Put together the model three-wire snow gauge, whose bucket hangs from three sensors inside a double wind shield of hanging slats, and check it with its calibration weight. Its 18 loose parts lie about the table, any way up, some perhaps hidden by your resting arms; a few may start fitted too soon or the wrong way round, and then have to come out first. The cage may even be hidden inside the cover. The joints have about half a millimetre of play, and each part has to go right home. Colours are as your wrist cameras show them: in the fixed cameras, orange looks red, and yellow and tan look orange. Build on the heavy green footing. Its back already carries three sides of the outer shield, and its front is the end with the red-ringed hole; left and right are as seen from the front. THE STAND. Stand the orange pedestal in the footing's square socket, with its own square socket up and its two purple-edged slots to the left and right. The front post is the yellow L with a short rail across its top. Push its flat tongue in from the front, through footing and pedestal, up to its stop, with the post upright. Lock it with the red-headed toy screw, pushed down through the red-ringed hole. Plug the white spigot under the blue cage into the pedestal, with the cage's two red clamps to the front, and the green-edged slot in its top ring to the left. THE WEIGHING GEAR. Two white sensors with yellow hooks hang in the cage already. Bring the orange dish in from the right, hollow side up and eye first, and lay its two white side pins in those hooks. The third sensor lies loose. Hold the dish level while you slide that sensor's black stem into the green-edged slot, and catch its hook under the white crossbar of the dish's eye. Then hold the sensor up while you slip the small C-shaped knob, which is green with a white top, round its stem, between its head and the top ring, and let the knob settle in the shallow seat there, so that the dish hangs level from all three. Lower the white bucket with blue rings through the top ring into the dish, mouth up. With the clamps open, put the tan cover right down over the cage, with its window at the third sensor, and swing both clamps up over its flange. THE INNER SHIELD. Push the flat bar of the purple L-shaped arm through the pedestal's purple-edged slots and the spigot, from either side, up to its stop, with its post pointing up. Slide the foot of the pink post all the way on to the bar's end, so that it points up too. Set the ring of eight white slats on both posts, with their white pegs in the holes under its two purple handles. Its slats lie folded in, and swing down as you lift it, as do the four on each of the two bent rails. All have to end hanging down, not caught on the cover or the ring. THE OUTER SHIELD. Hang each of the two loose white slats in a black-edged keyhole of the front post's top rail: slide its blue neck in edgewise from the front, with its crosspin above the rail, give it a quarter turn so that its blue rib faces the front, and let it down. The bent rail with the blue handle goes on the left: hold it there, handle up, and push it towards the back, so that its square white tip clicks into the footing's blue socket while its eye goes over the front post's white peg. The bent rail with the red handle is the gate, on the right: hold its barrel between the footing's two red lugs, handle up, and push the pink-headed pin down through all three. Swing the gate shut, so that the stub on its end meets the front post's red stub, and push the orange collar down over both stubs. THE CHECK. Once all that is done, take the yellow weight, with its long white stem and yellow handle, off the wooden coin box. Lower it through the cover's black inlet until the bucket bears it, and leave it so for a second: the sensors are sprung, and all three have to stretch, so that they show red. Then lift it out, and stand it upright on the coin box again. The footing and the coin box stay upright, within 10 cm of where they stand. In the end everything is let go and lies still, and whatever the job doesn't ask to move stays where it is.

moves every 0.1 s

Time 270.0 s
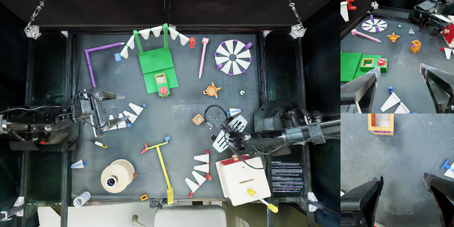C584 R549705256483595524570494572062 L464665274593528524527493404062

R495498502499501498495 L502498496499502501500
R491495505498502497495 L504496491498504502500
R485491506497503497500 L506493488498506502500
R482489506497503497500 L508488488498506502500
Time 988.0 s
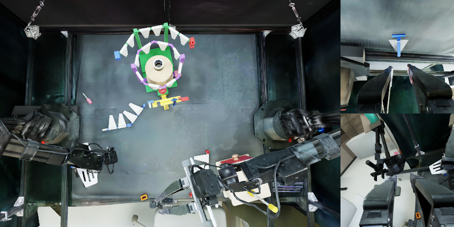C584 R491620208407514466474541588019 L408703219443580483528500404022

R515504492503493496500
R516504492503493496500
R513504494502494496500
R513505494503495496500
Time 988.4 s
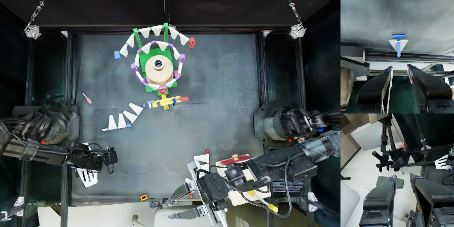C584 R496620206411518459468538587019 L408703219443580483528500404022

R514507496503495495500
R516508495504494495500
R517508496505494495500
R517508495504494495500
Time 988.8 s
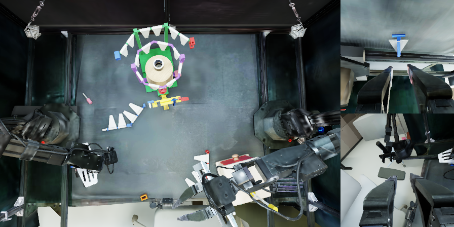C584 R502621204415524454463535586019 L408703219443580483528500404022

R515508496503495495500
R514509497503496495500
R515510499504496494500
R516510499504496494500
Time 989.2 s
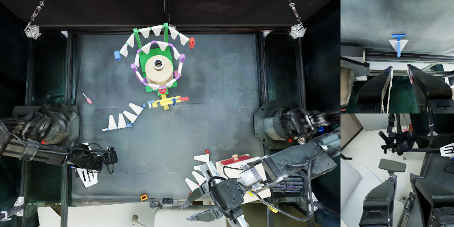C584 R507622204418530451460531586019 L408703219443580483528500404022

R517511499504496494500
R516511499504496494500
R516512499504495494500
R511510499502497495500
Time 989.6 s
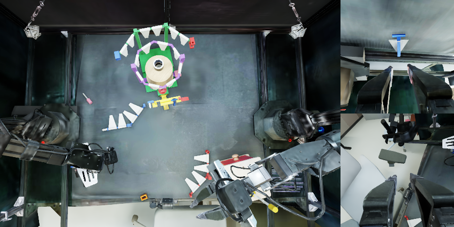C584 R513624204422536449457528586019 L408703219443580483528500404022

R511511500502498495500
R512512502503498495500
R514512502504497494500
R515513503504498493500
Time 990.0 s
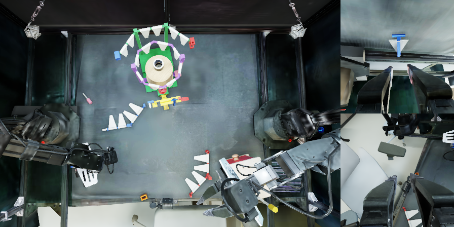C584 R517625205425541448455526586019 L408703219443580483528500404022

R515513503504498493500
R515514503504498493500
R512513502503498494500
R512512503503498494500
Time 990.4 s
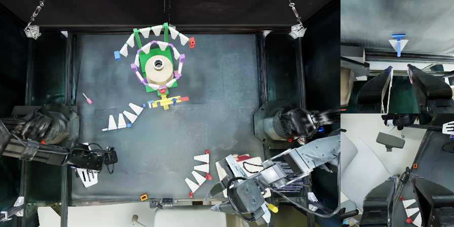C584 R523627207429548449454522586019 L408703219443580483528500404022

R512513505504499494500
R513514506505499493500
R513514506504499493500
R513514506504499493500
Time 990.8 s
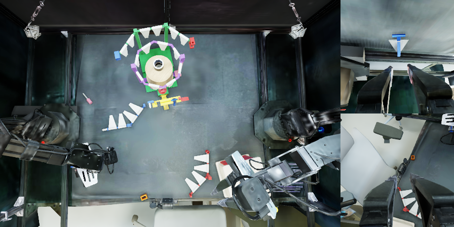C584 R527629209432554451453519586019 L408703219443580483528500404022

R513513506504500493500
R513514506504500493500
R509512503503499495500
R509512503503500495500
